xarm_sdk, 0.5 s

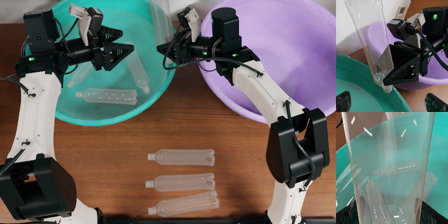R 488 49 240, 33 90 -30, 82 -43 -38, 49. L 440 152 323, 41 -88 -23, -83 -47 31, 70. Camera 19 34 900, 37 1 -93, -1 -100 -2
right.set_servo_cartesian([488.3, 49.4, 239.9, -128.2, -60.9, 14.4])
right.set_gripper_position(453)
left.set_servo_cartesian([439.9, 152.1, 323.1, 126.8, -67.0, -9.7])
left.set_gripper_position(641)

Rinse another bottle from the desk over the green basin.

right.set_servo_cartesian([491.6, -33.4, 276.4, -180.3, -63.0, 64.8])
right.set_gripper_position(61)
left.set_servo_cartesian([392.9, 111.5, 288.6, 165.4, -61.4, -51.8])
left.set_gripper_position(651)
